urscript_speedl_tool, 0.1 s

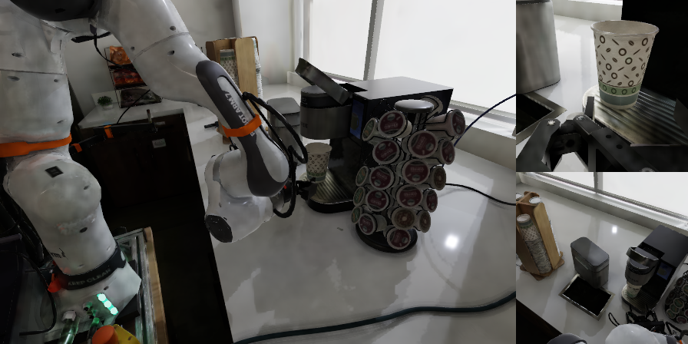R 94 390 635, 58 19 79, 81 1 -59, 76. Camera 495, -4 49 87, 100 9 0

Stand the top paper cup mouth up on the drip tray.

halt
